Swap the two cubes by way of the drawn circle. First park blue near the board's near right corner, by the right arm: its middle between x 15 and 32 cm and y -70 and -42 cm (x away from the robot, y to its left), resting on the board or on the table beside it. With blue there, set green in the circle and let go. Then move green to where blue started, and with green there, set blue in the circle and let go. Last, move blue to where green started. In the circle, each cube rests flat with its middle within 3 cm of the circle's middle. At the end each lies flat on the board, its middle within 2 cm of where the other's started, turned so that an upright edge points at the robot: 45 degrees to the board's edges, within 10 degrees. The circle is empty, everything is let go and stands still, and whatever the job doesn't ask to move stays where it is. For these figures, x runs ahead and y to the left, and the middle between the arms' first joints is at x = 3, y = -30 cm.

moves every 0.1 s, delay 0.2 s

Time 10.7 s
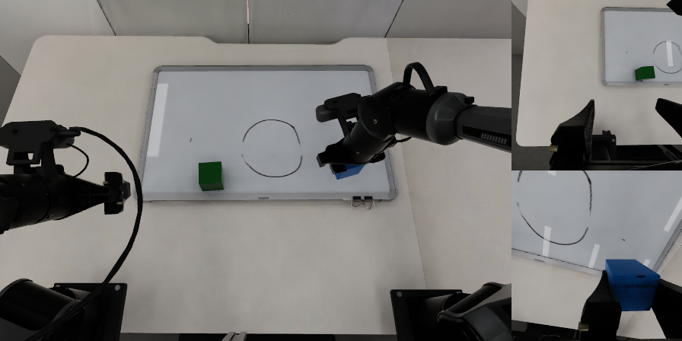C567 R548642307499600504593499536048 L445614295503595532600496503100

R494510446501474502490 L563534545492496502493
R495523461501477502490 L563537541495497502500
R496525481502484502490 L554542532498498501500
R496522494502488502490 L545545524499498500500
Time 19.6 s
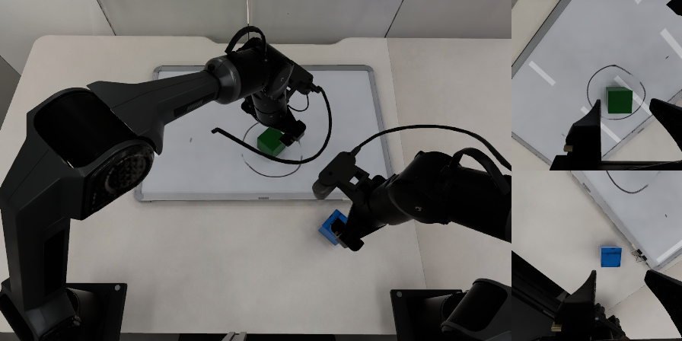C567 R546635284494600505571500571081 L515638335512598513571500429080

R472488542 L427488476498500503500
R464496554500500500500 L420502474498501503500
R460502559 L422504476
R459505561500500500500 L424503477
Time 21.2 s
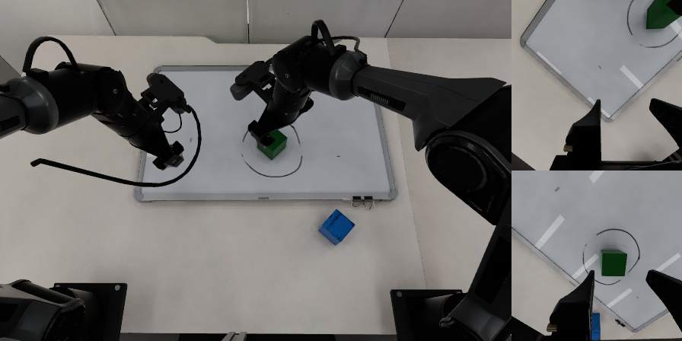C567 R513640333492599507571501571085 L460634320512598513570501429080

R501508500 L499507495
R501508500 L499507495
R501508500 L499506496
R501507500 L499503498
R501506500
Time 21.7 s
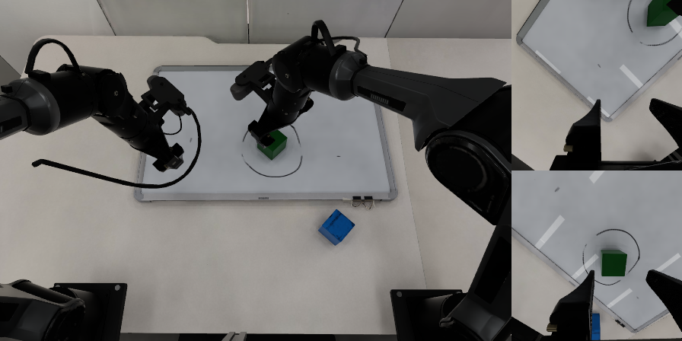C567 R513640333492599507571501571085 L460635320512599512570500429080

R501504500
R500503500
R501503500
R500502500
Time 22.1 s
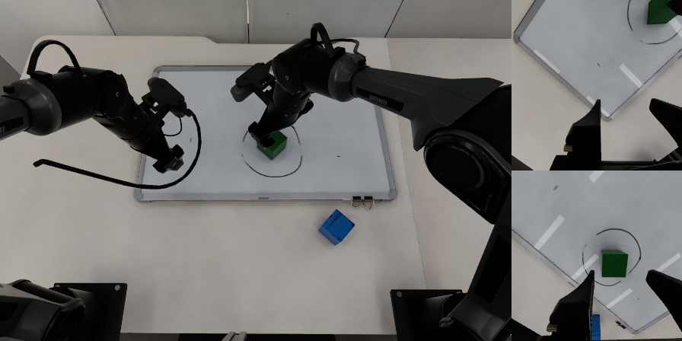C567 R514641333492599507571501571085 L460635319512599511570500429080

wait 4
R498511501
R496521501
R496534501501501500500
R496541501
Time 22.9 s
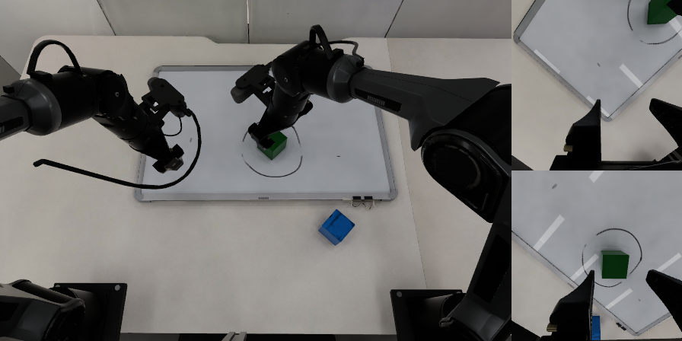C567 R513643333492599507571501571085 L460635319512599511570500429080

R497535501
R498525501
R499512501501501500460
R499504501501501500460
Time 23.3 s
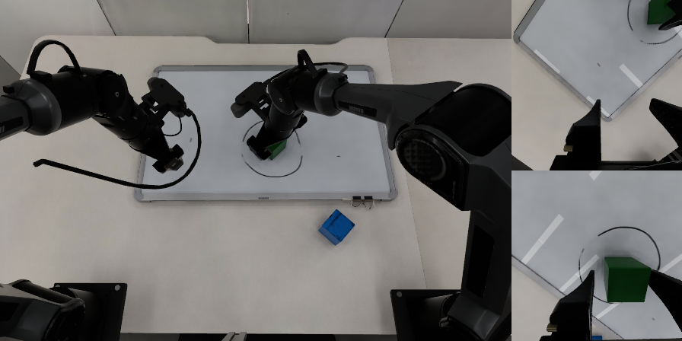C567 R512657333491599507571501570085 L460635319512599511570500429080

R500501501500501500460
R500500500500500499460
R500500500500500499460
R500500500500500499460
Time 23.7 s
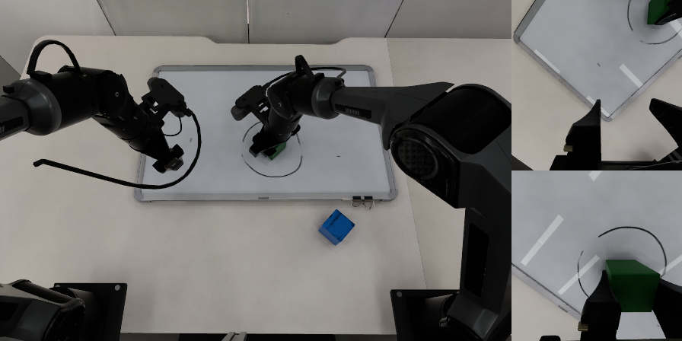C567 R512657333491599507571501570048 L460635319512599511570500429080

R500500500500500499460
R501488500
R500476500
R506454500
R511433500
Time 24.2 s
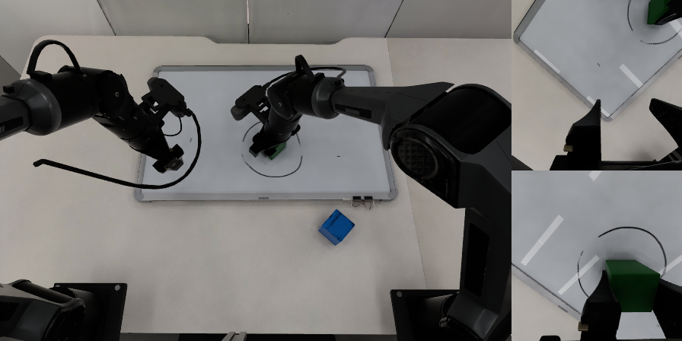C567 R512657333491599507572502570048 L460635319512599511570500429080

R536442500
R559460498
R577482495
R581493494
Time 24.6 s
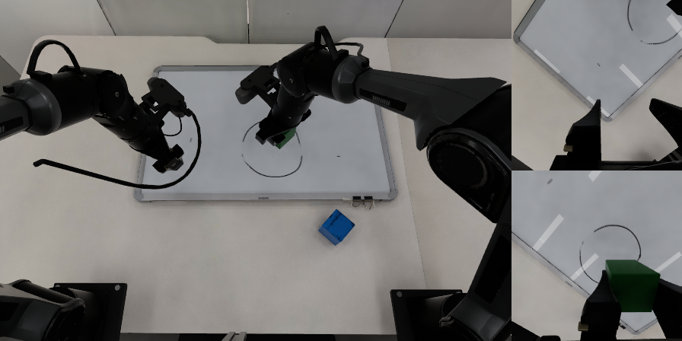C567 R522640333492599507572501570048 L460635319512599511570500429080

R564507496
R549519499503498502490
R525523501503498502490
R510520502503498502490
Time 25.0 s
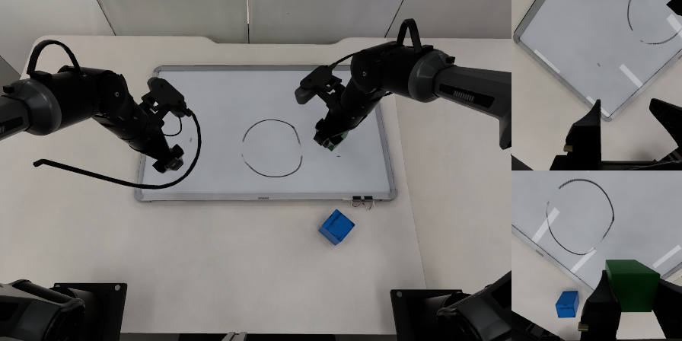C567 R544642330493600505572502569048 L460635319512599511570500429080

R501511503502499502490
R499506501
hold
hold
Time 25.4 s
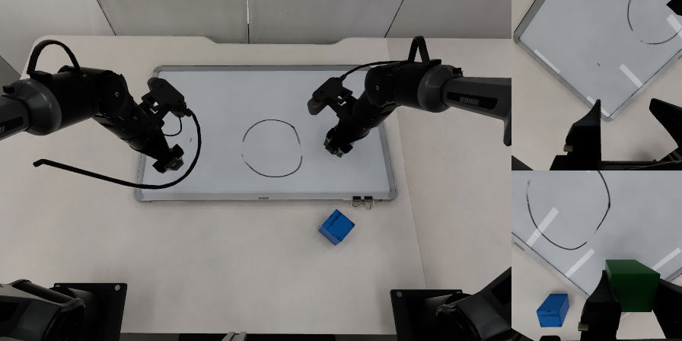C567 R549648330491599506571502571048 L460635319512599511570500429080

hold
R499508500
R498517501
R498523501
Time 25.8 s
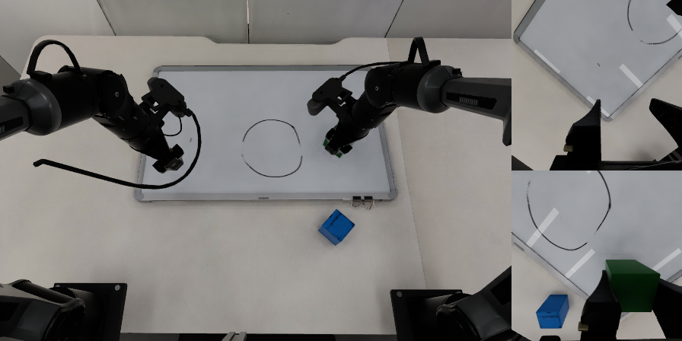C567 R548648330491599507571502571048 L460635319512599511570500429080

R498524501
R499518501
R499513501
R499506500501500500533
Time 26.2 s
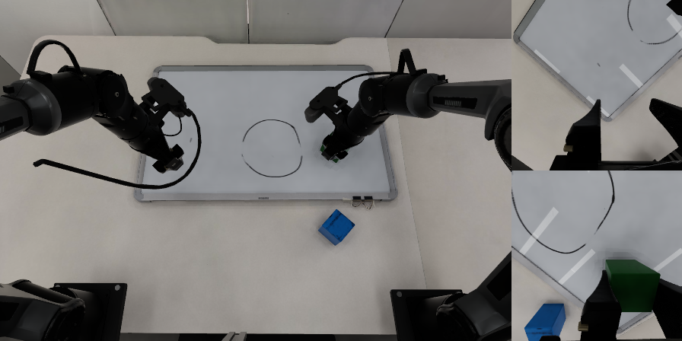C567 R548655330491599506571502570048 L460635319512599511570500429080

R499502500501500500533
R499499500501500500526
R500497499500500500507
R500483499
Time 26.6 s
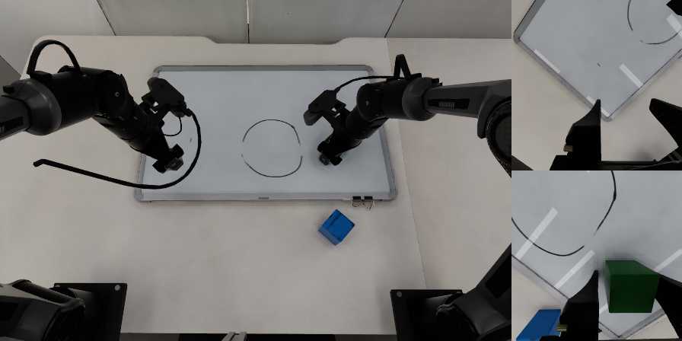C567 R548658330490599507571502570079 L460635319512599511570500429080

R500468499
R500447495
R500432491
R498445467
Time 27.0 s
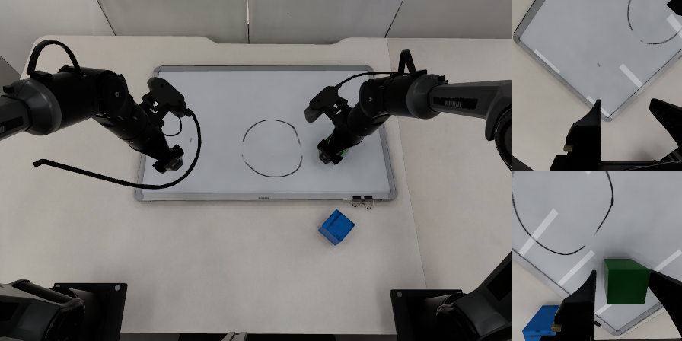C567 R548653330490599508571502571079 L460635319512599511570500429080

R496464444
R496484427
R497494422
R497497425
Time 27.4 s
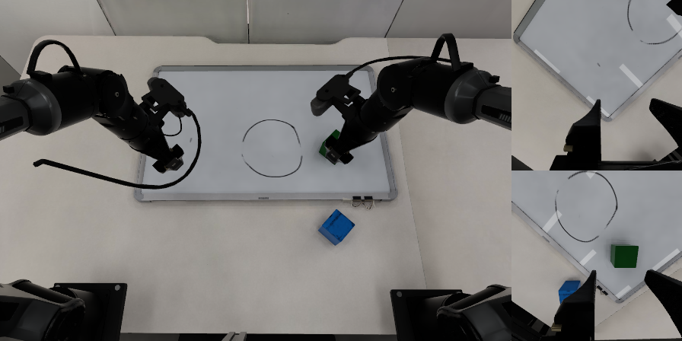C567 R547636319489599508571502571079 L460635319512599511570500429080

R496498428
R496511444
R497524459
R498526479
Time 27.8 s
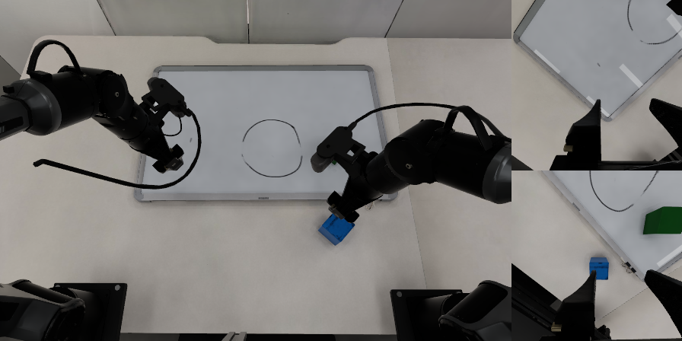C567 R545637290491599506570502571079 L460635319512599511570500429080

R498522493
R498513500
R499507500
R500503500
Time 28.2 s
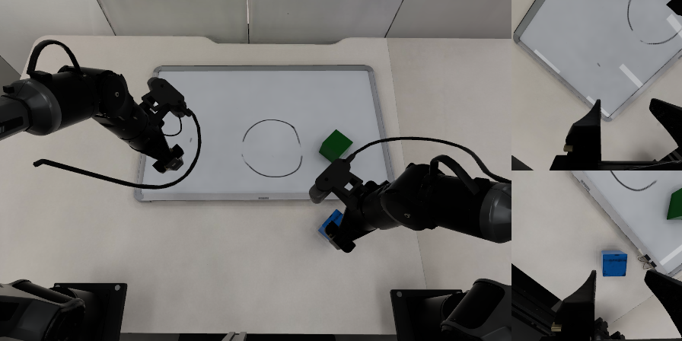C567 R545644285491599507572502570079 L460635319512599511570500429080

hold
hold
hold
hold
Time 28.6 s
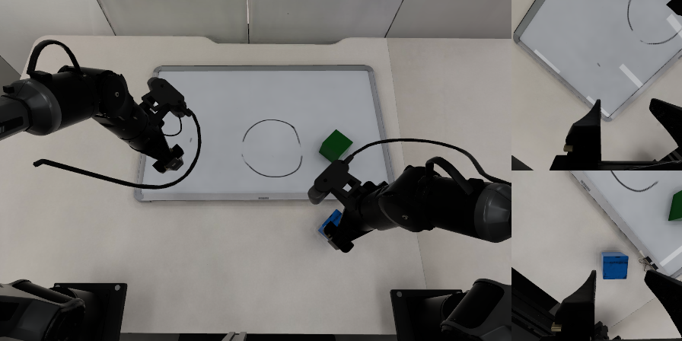C567 R545644285490599508571501570079 L460635319512599511570500429080

hold
hold
hold
hold
R499510500
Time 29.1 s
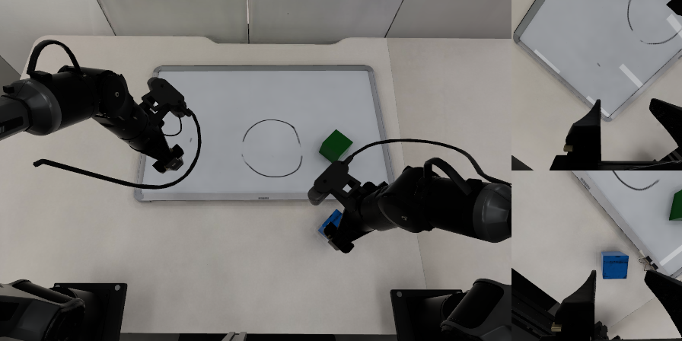C567 R545645285491599508571501570079 L460635319512599511570500429080

R498520500
R497532501
R497539502
R497533502
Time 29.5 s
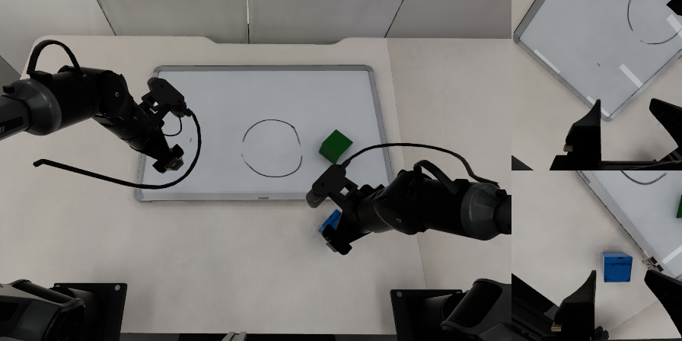C567 R545651285492599507571501570079 L460635319512599511570500429080

R498524503
R499512503501500501460
R500505502501500500460
R500501501500501500460
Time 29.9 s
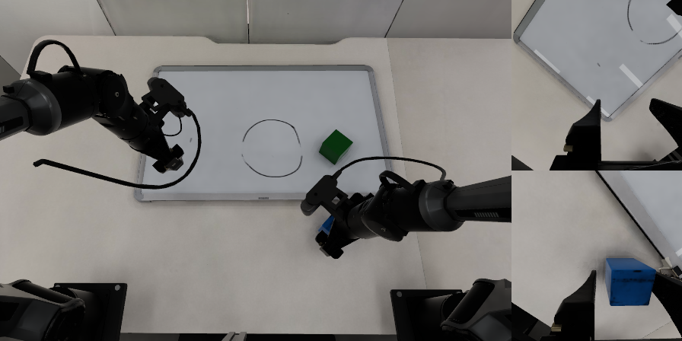C567 R544660285491599508570501571065 L460635319512599511570500429080

R501500501500501500460
R501500501500501500460
R501500501500500500460
R501488500
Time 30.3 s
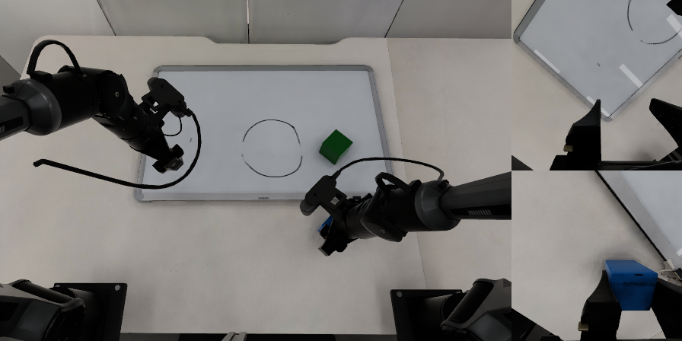C567 R544660285491599508571501571048 L460635319512599511570500429080

R501477500
R502454500
R500437501
R488439518
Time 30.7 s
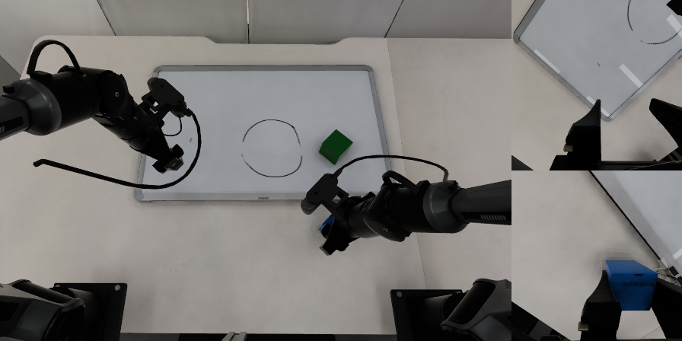C567 R544656285490599509571500571048 L460635319512599511570500429080

R478448533
R466468550
R461483559
R460495562
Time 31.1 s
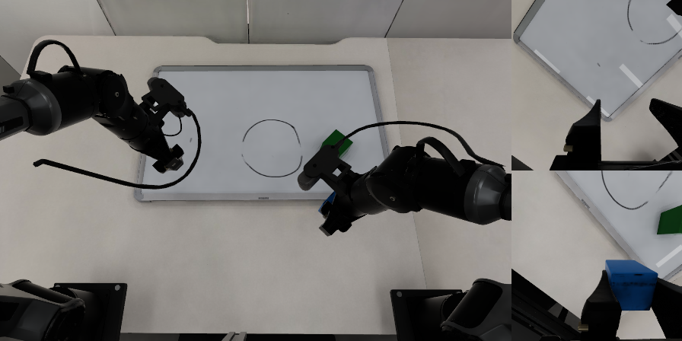C567 R539639293491599509570500571048 L460635319512599511570500429080

R460498564
R460498565
R460497565
R469510551
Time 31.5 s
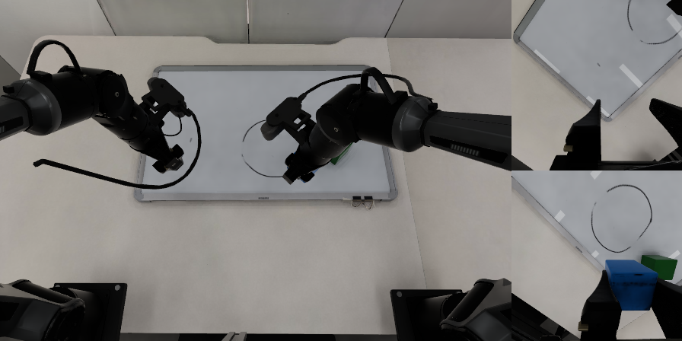C567 R525638315491599509570500571048 L460635319512599511570500429080

R477522539498501500490
R489525521
R495522511
R498509506
